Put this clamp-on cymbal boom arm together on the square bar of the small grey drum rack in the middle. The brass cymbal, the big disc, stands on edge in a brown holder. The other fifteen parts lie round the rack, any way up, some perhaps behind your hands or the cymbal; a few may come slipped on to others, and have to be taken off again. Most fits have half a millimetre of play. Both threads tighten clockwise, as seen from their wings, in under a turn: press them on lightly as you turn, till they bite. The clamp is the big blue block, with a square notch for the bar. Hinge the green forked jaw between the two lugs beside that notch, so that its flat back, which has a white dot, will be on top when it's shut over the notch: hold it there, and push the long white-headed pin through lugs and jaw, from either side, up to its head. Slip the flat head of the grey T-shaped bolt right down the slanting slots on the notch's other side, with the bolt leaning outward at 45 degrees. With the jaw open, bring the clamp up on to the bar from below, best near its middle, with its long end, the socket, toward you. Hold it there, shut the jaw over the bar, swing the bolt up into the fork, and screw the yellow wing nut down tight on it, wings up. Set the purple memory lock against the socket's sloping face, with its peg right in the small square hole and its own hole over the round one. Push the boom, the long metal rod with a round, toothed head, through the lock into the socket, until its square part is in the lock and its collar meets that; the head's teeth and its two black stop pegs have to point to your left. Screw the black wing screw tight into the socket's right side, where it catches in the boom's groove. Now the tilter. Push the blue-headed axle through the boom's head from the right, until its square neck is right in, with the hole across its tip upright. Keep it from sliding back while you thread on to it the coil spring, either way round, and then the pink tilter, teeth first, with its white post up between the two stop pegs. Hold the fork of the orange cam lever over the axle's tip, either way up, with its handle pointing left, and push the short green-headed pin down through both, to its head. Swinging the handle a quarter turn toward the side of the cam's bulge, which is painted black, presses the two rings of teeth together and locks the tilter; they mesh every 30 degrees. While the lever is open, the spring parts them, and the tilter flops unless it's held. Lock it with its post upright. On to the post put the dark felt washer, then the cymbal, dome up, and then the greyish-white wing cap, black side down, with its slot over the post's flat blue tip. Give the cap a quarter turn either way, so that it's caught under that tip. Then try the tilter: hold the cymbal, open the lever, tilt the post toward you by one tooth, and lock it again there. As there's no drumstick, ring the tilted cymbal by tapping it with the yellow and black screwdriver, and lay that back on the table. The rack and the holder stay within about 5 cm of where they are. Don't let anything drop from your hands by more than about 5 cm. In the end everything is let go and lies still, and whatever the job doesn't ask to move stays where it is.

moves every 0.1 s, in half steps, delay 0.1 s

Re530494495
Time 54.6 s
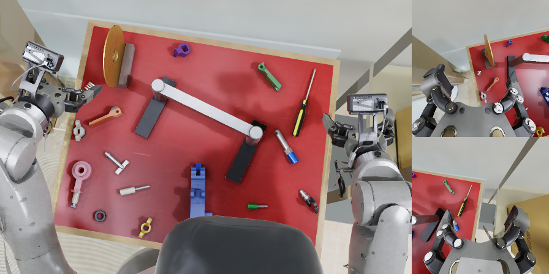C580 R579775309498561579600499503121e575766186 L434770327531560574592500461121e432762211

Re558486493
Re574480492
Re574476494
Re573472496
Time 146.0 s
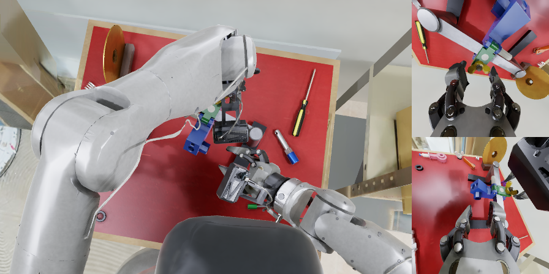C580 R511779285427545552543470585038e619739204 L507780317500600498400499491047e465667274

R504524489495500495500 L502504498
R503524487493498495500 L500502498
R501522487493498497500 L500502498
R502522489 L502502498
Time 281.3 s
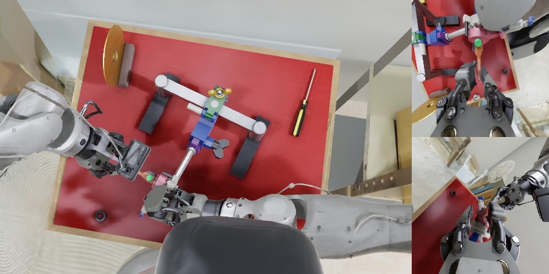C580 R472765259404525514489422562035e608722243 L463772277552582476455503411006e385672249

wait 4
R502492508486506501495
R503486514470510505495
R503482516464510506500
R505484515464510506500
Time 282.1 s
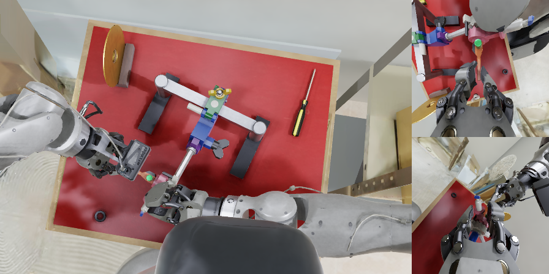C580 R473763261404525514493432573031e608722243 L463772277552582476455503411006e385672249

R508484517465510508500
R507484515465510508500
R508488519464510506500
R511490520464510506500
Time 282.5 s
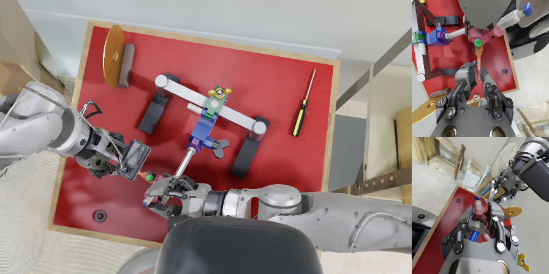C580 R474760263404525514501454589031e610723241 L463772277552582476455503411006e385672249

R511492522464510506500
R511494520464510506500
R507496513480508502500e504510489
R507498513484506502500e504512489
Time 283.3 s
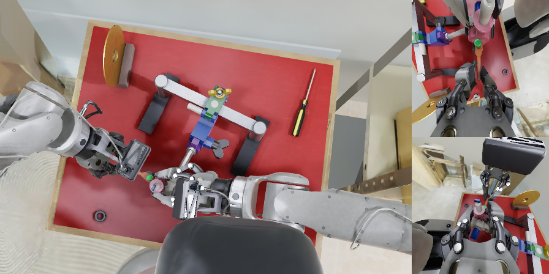C580 R476758268404525515513492599031e612725238 L463772277552582476455503411006e385672249

R507502515476506503500
R505502511488504503500
R503502503
hold
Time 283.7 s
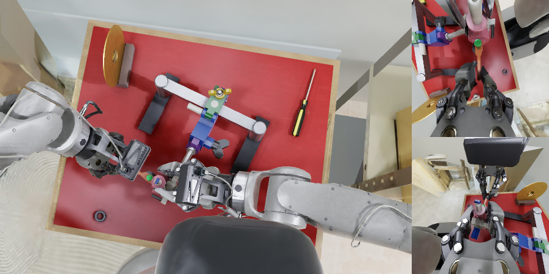C580 R477758270404525514516505599031e612725237 L463772277552582476455503411006e385672249

hold
hold
L500500500500500500519
L500500500500500500519
L500500500500500500515
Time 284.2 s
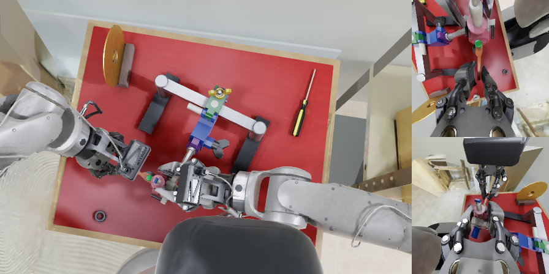C580 R477758270404525514516505599031e612725237 L463772277552582476455503411015e385672249

hold
hold
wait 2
L496502509499498494500
L492506520495498489500
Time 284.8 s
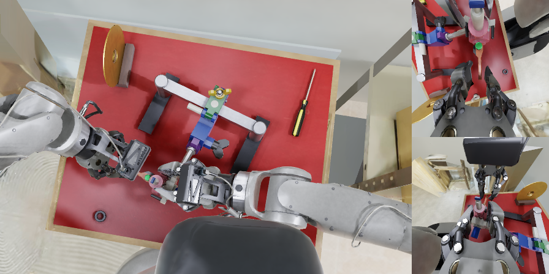C580 R477758270404524514516505599031e612725237 L463772277553581476455503411024e386672250

L497508523504512489500e515500521
L504506520512526489500e525492531
L509502514514532491500
L507504515517532492500
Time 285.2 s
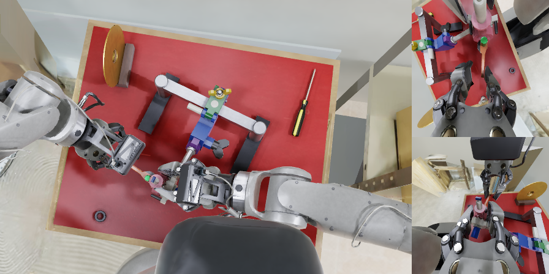C580 R477758270404524514516505599031e612725237 L464772281557578473445511417024e388672253

L513500513519534492500
L512500510517534492500
L514500509517534492500
L514502509517532492500
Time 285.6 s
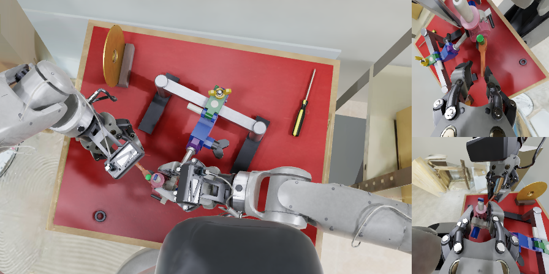C580 R477758270404524514516505599031e612725237 L466772284555578469428525435024e392672258

L516500509516532490500
L516500507516534490500
L516500507516534490500
L518502506516534490500
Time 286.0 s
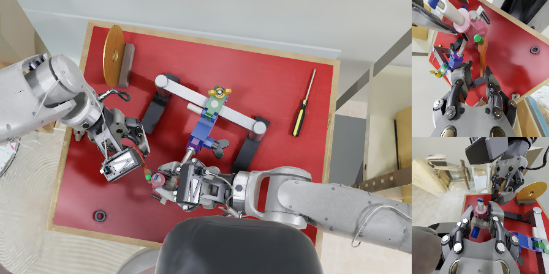C580 R477758270404524514516505599031e612725237 L469772286553578466418537457024e397671262

L520502506516534490500
L519500504514534491500
L521500501514534491500
L521502501514534489500
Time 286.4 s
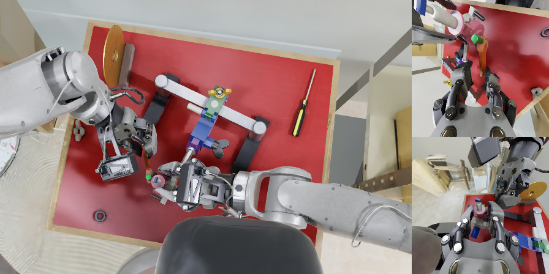C580 R477758270404524514516505599031e612725237 L473772287550578463413547483024e401671266

L522500499514534489500e516512515
L522502497514534489500e513512513
L526500496514532489500
L521500495510526492500
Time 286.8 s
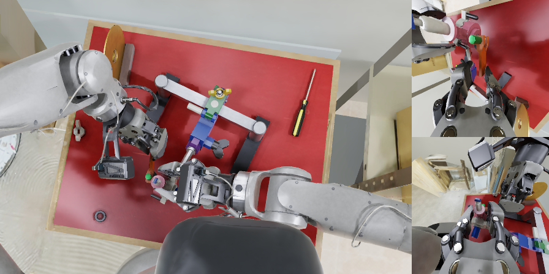C580 R477758270404524514516505599031e612725237 L477772287546578459416554509024e405673268

L518498496508522492500
L513500495506520492500
L515500495506520492500
L515502495507522494500
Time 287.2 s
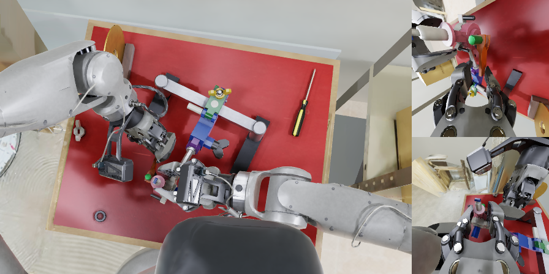C580 R477758270404524514516505599031e612725237 L481772286544578456423558525024e408673270

L511500495507516494500
L505500497503508497500
hold
hold
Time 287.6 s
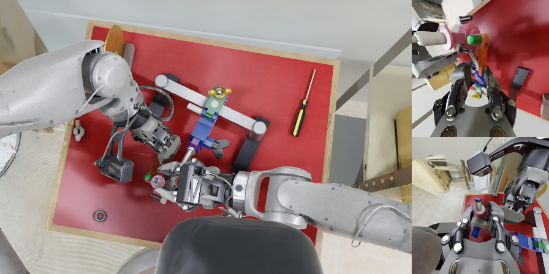C580 R477758270404524514516505599031e612725237 L482772285543579455427559534024e409673271

hold
R522494497500500500505 L493482514500500500514
R546488494500500500505 L486466528500500500514
R558484493504500499500 L472472529501486504509
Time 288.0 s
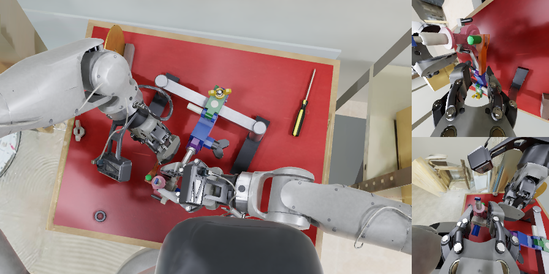C580 R480758270404525514516505599033e614724235 L481771286542578454427559534033e409673271

R556484492508500500500 L457488518500472510500
R541490493522498499500 L449508501497464515500
R529498493534494498500 L451518492497464515500
R518500490537492500500 L453522484497464515500
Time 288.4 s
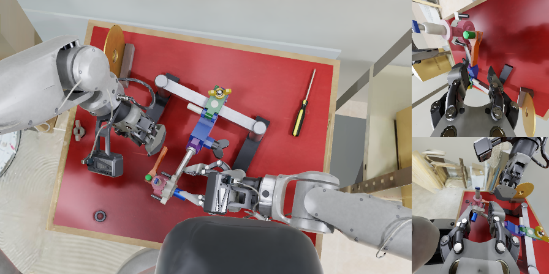C580 R490756269404523516515493599035e621720228 L473769289543582463417553519038e402670266

R514502491537492500500 L457520483499464515500
R512504489537492500500 L461520482499464513500e450510460
R510506492537492500500e506510482 L465520479497464513500e452514459
R509508494537494500500e502512483 L469518478497462513500
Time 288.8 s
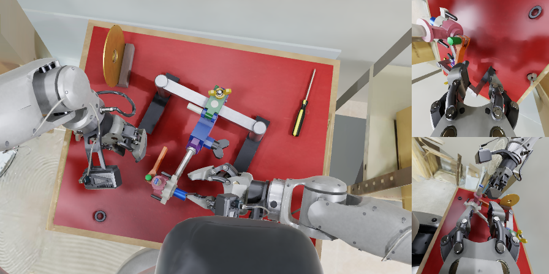C580 R492756268403519517509464593035e623720225 L464774286542586473410543496038e394671259

R509506496535494502500 L470518478499464515500
R507506494535494502500 L474518477499464515500
R507510494537494500500 L478518474497464513500
R506508492537492500500 L479518472497464513500
